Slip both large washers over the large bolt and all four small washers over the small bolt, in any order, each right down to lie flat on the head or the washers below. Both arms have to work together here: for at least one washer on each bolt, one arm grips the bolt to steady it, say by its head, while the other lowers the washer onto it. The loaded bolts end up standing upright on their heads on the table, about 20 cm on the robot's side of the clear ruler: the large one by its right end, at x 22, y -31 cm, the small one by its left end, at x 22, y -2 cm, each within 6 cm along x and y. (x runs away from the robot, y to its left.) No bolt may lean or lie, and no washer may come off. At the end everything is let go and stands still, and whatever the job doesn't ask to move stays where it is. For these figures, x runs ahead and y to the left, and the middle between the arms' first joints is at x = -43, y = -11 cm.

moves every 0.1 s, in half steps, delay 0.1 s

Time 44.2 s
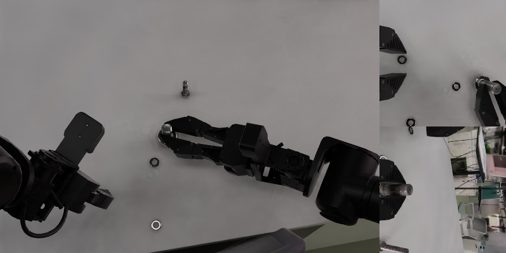C571 R489748334410529533534500594019e613692270 L457748304511598516582499443034e401661239

L492514503
L496512502
L496512502
L494514499
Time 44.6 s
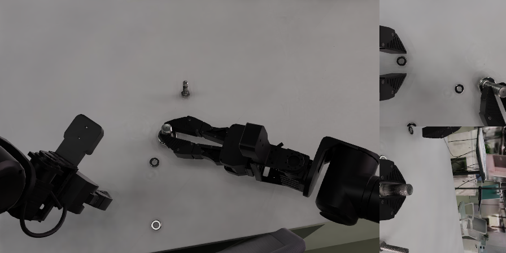C571 R489748334410529533534500594019e613692270 L456751305511598516582500443034e401660240

L494514499
L494510499
L498506500
hold
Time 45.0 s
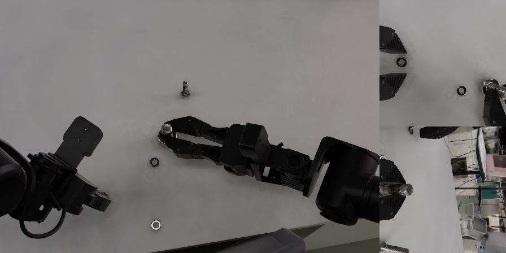C571 R489748334410529533534500594019e613692270 L455752305511598516582500443034e401661239

hold
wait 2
R507488505
R513476510
R533476532500508500490
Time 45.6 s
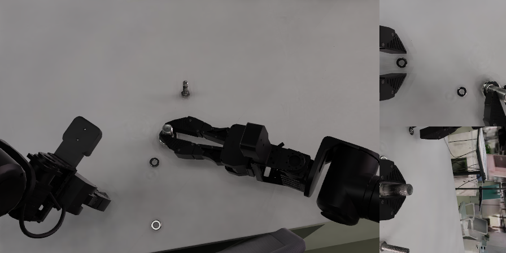C571 R491747334410530533534500594019e614691270 L455753305511598516582500443034e401661239

R547482548502516500490
R545492543502514500490
R544494539500512502490
R551496546500514502490
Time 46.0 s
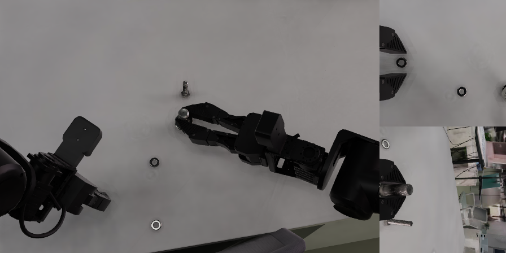C571 R500745343414529542544500590019e618689269 L455753305511598515582500443034e401661239

R551496546502516500490
R549496546502516500490
R551496546500516500490e512504485
R551498546500514500490e512504485
